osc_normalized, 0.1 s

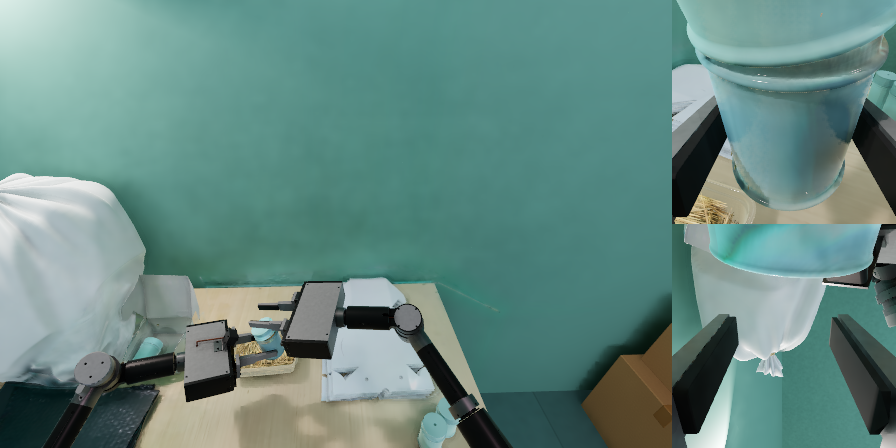R 574 160 259, 17 97 -17, -98 18 1, 37. L 568 153 173, 35 -92 -16, -93 -36 10, 47. Base. Camera 138 1 770, 83 1 -55, 0 -100 -1

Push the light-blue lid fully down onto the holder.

[0.005, 0.010, -0.006, 0.000, 0.000, 0.000, 0.55, 0.000, 0.000, 0.000, 0.000, 0.000, 0.000, 0.96, 0.000, 0.000, 0.000]
